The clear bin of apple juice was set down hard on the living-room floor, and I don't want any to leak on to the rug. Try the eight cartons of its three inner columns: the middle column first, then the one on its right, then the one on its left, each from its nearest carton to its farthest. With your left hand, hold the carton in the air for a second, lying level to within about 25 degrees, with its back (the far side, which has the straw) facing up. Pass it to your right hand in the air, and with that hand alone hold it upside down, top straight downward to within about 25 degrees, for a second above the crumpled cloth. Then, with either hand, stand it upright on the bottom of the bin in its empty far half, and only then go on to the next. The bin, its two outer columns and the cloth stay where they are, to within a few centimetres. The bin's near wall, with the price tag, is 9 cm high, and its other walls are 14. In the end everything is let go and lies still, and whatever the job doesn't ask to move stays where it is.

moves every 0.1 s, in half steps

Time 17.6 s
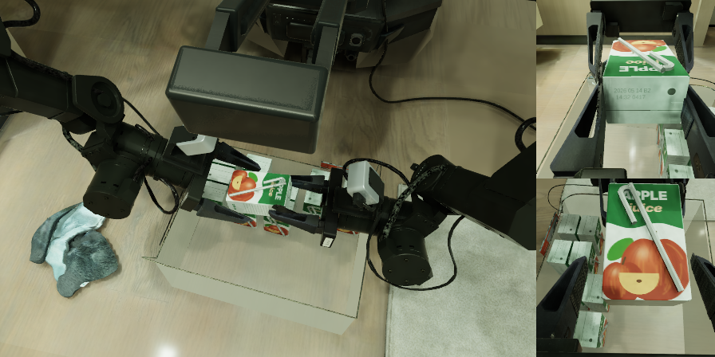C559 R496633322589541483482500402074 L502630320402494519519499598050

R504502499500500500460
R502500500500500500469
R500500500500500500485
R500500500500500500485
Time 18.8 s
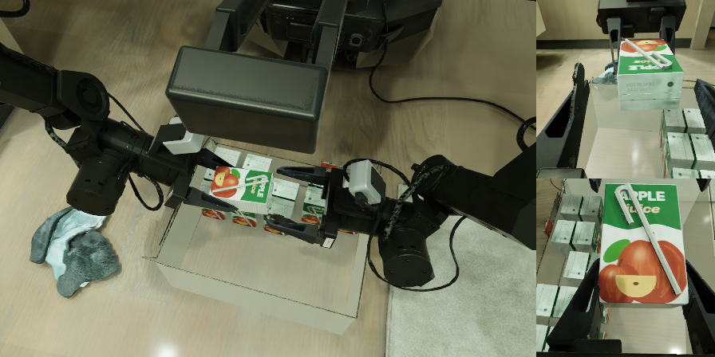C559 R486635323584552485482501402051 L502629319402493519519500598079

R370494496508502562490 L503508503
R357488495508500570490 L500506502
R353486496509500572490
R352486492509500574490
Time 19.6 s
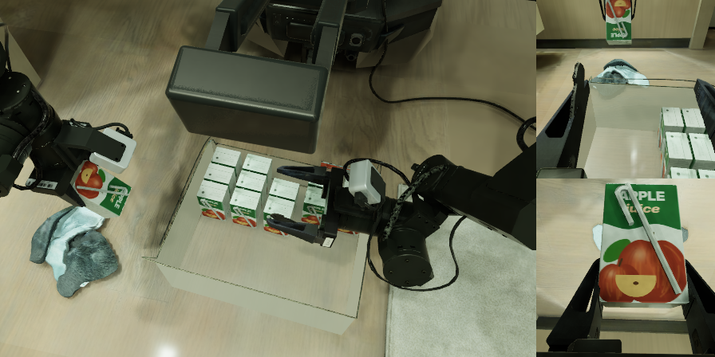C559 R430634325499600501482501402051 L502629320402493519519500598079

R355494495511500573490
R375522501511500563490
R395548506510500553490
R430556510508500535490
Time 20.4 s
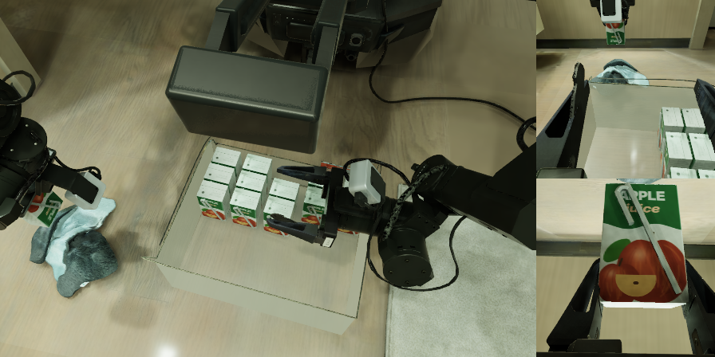C559 R404645326455589510482501402051 L502629320402493519519500598079

R493494497
R493494497
R493494497
R495496497
R497496497
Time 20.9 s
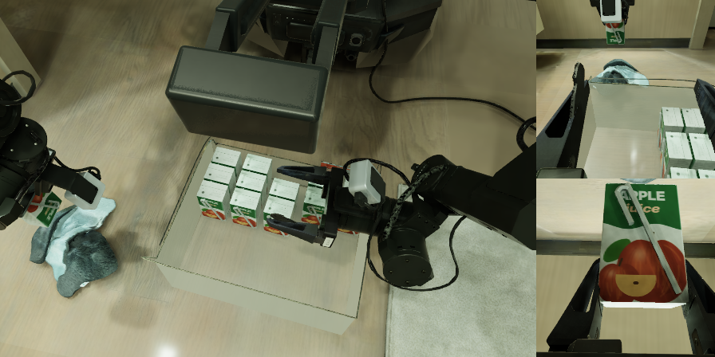C559 R404644326454588510482501402051 L502629320402493519519500598079

R498496499
hold
hold
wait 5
R508486498499500494490
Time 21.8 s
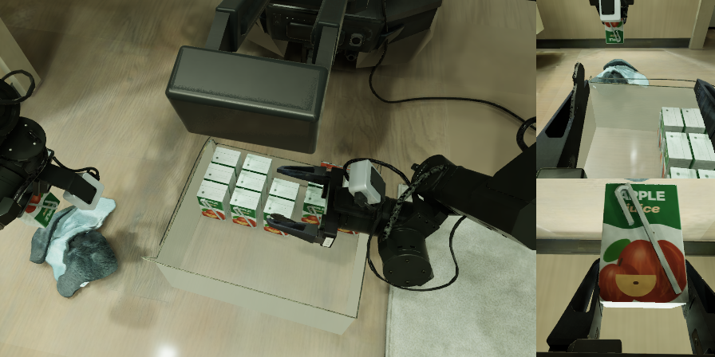C559 R404644326454588509482500402051 L502629320402493519519500598079

R518470496498500490490
R545450491494500473490
R574442491490500459490
R601460491489502443490
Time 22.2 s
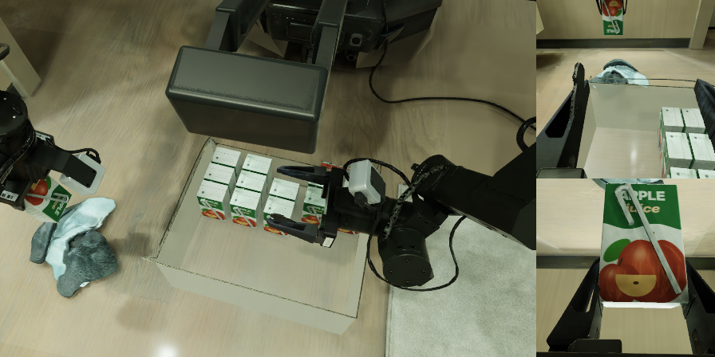C559 R414635324473596504482499402051 L502629320402493519519500598079

R618484495486500431490
R628502501486500425490
R628506505488500425490
R628508501486500425490
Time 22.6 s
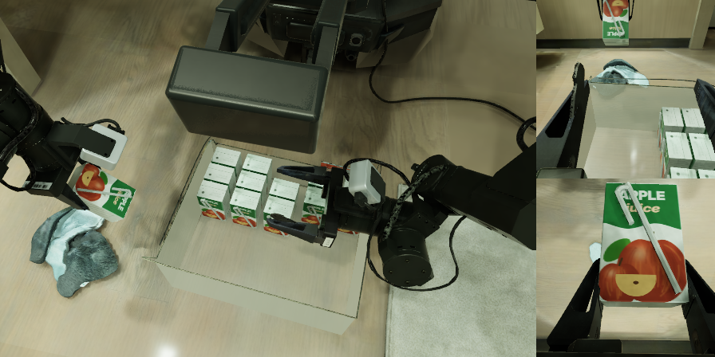C559 R438634323524597494482498402051 L502629320402493519519500598079

R630510502486500423490
R631512506488500423490
R632512510490498422490
R631510508490498422490
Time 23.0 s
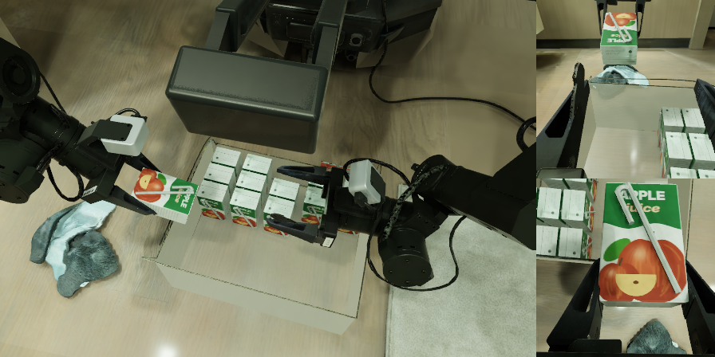C559 R463635322569571484481497402051 L502629320402493519519500598079

R633510508490498422490
R627506507492498430490
R623502508492498438490
R605492502494498458490
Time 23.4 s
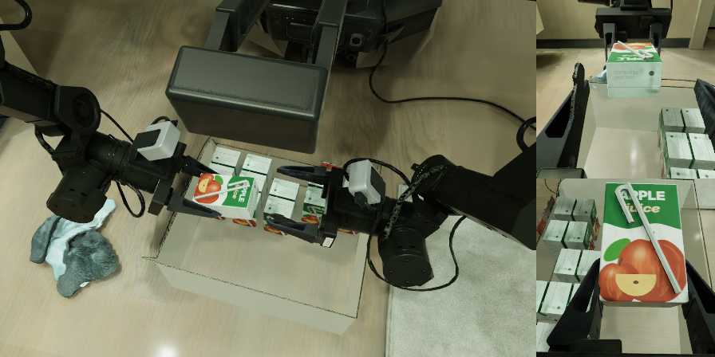C559 R486637322592535481480499402051 L502629320402493519519500598079

R590486497496498474490
R562480494499498486490
R544482494498498492490
R524488498501498494490
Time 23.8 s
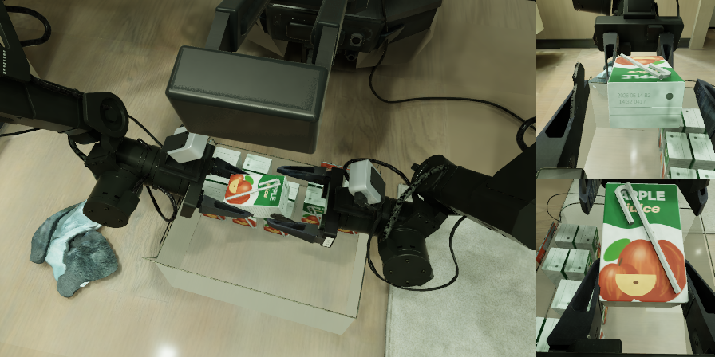C559 R495635321594530481481499402051 L502629320402493519519500598079

R515490501501500494490
R509492504501500494490
R509492504501498494490
R510494506501498494490
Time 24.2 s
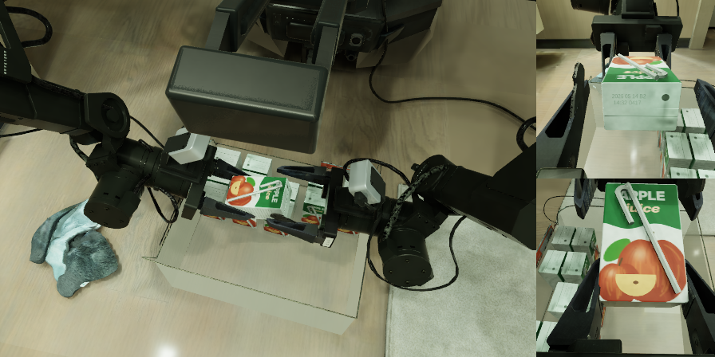C559 R496635321594529481480499402051 L502629320402493519519500598079

R510492506501498494490
R507494503
R504496501
hold
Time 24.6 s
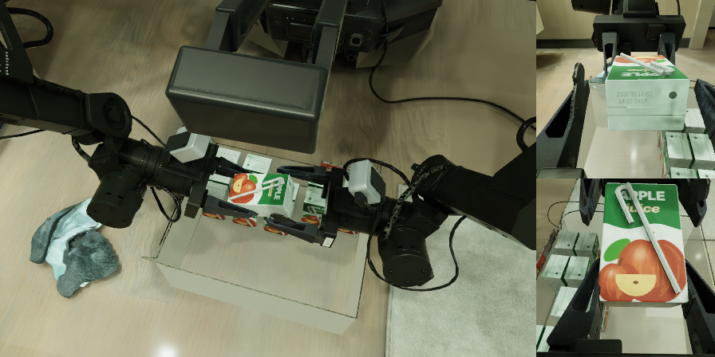C559 R497634321594527481481499402051 L502629320402493519519500598079

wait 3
L502504501
L505508503
L503508503500500500460
L502504500500498500460
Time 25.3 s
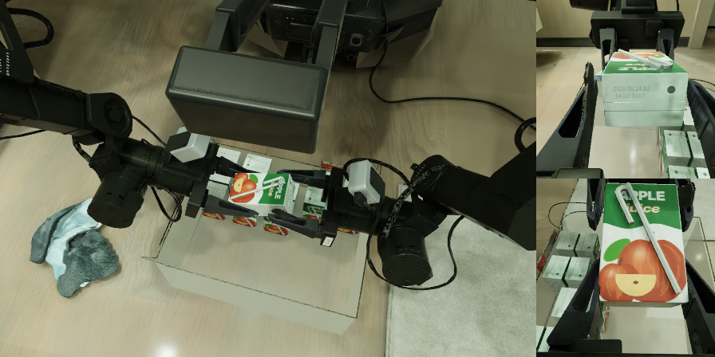C559 R497634321595527482481499402051 L502630320402493519519500598058

L500500498500498500469
L500500498500500500485
L501498498500500500486
L501498498500500500486
hold
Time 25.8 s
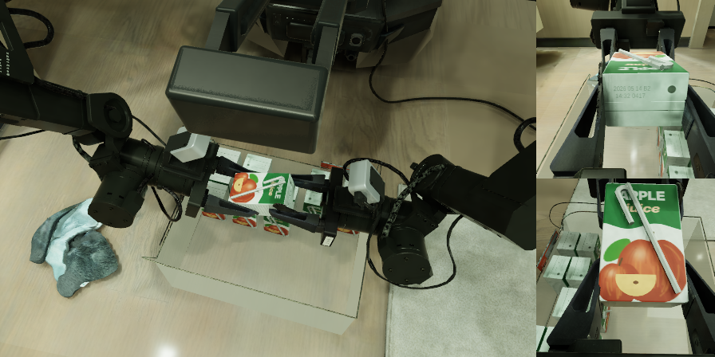C559 R497634321595527482481499402051 L502630320402493519519500598050

R498500500500500500531
R496498501500500500531
R476498504500500502522
R458494506 L498496499
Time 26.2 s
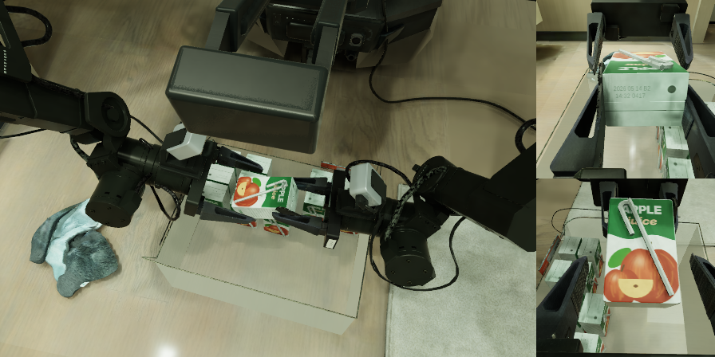C559 R496632322595524482482499402080 L503632320402495518519499598050

R424484510502502508500 L501498494506496492490
R405476514502502510500 L506506490511492479490
R402468513501502514500 L513514476521482458490
R410466511502502516500 L519520469532476443490
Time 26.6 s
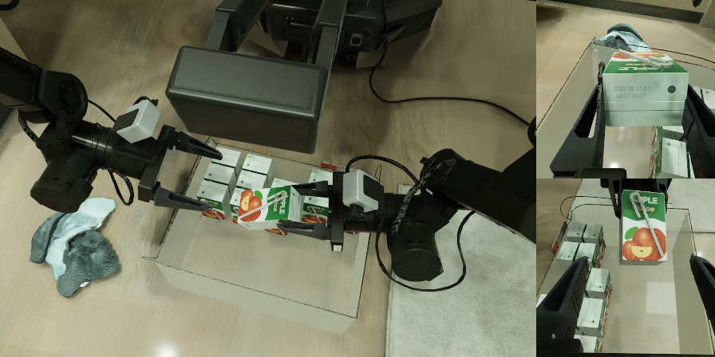C559 R480626324594528482482499402080 L505637317402516510507484598050

R416462512504500516500 L525520465533470441490
R418464509504500518500 L524520463533466441490
R419464507504502518500 L523520466532460443490
R419464505502502516500 L521518466528456444490
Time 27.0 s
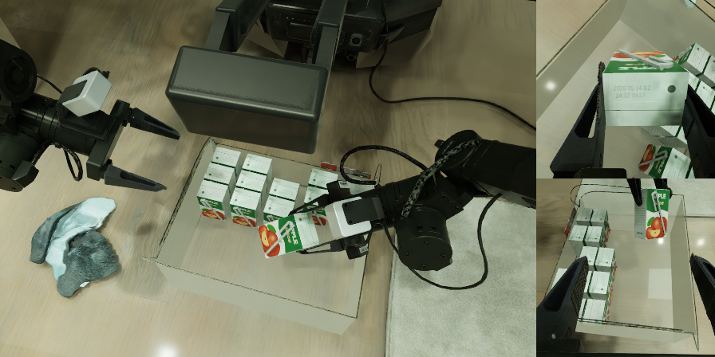C559 R465618327592535483482500402080 L511643310418558494469466589050

R433472505501502514500 L521518466524452447490
R449484502503502514500 L520520464521448450490
R473494500502500510500 L520520462515444451490
R487502497503500505500 L517520461511440452490
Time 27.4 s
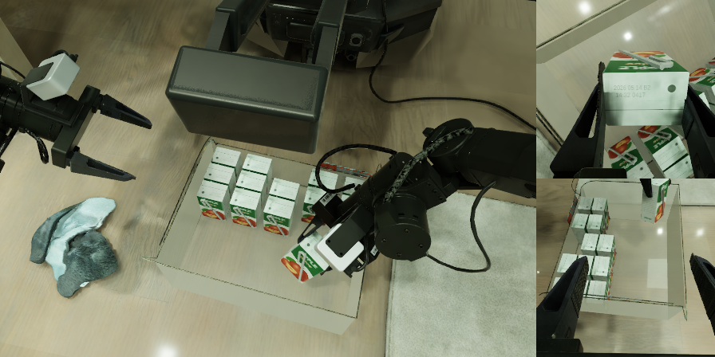C559 R458614328590539483482500402080 L517649303453585478427476563050

R494504499 L516524463508440455490
R494506499 L516526465504440456490
R496504501 L510520473502454467490
R496504501 L504512481501468477490
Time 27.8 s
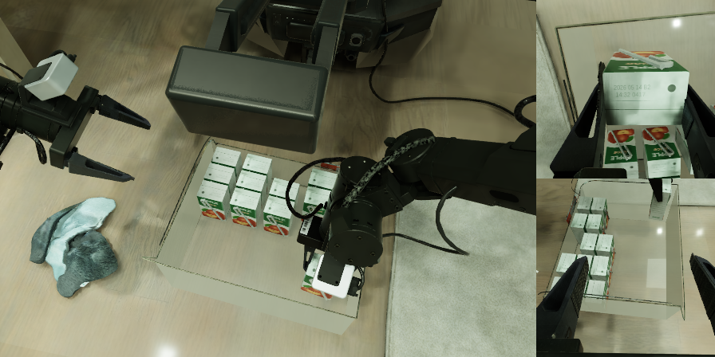C559 R458614327590540483482500402080 L521654298488595470405498532050

R496504501 L501504487500482490490
R496504501 L500500492499494496490
hold
hold
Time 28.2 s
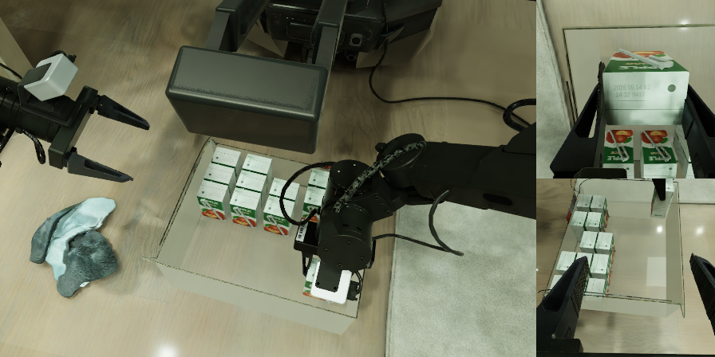C559 R457614328590540483482500402080 L521654297492595470404500528050

hold
L499514496
L497530495
L498562490
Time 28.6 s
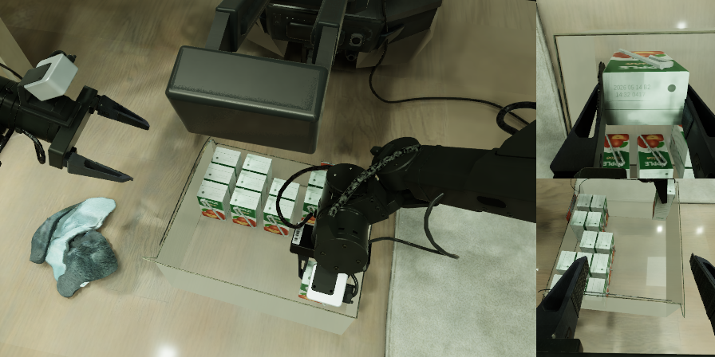C559 R457614328590541483482500402080 L519657296490595469404499528050

L500588490498498499490
L504592489
L502580489
L502558489
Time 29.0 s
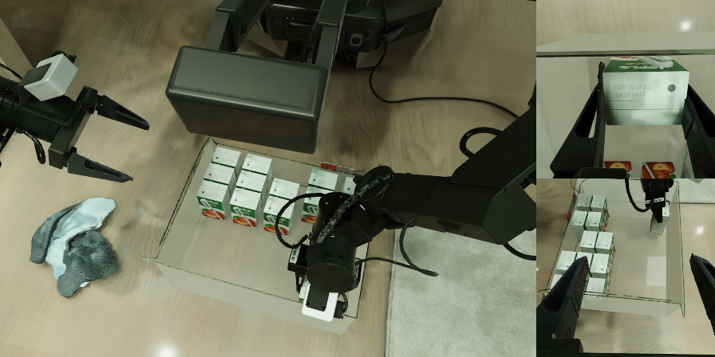C559 R457614328590541483482500402080 L520673295492595469404501528050

L501538487
L504524491
L504518493
L503510495
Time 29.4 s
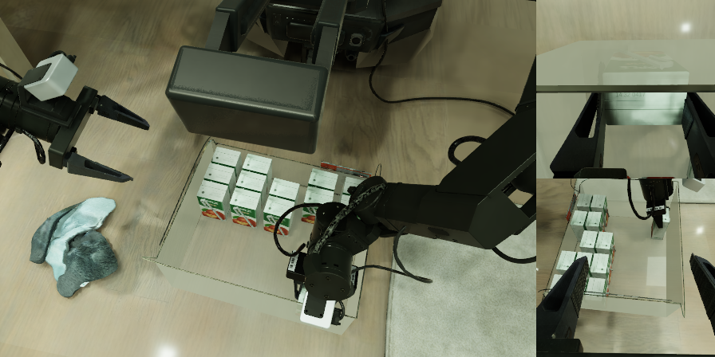C559 R457614328590541483482500402080 L519677294492595469404501527050

L503504497
L505502497
L505502497
L503502497
L503502497
L504502499
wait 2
L500498500500500500514
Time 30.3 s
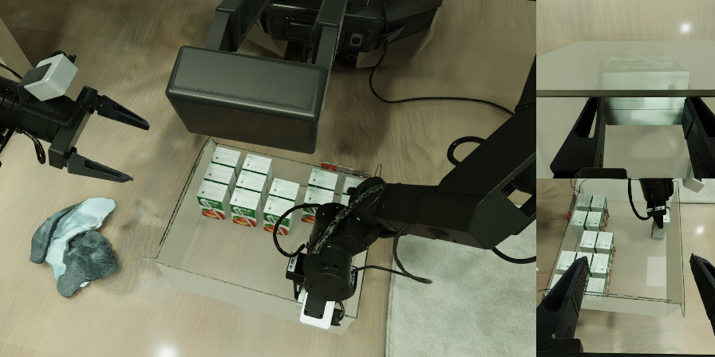C559 R457614328590541483482500402080 L519678294492595469404500527051

L500498500500500500509
L502482501500500500505
L502466501
L500436508
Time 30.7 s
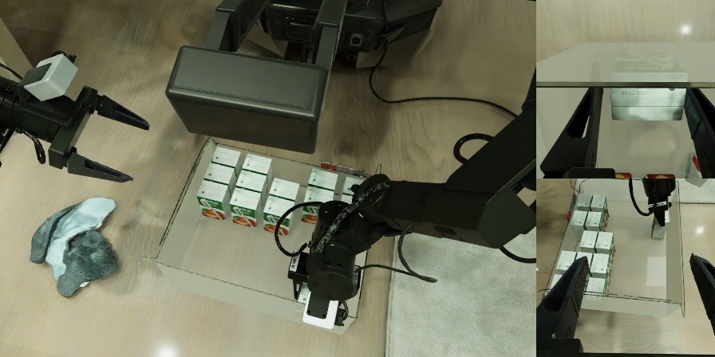C559 R457614328590541483482500402080 L520673293492594468403501526058

L496416519
L486432561506502499500
L480460597510504498500
L471488638514506499500
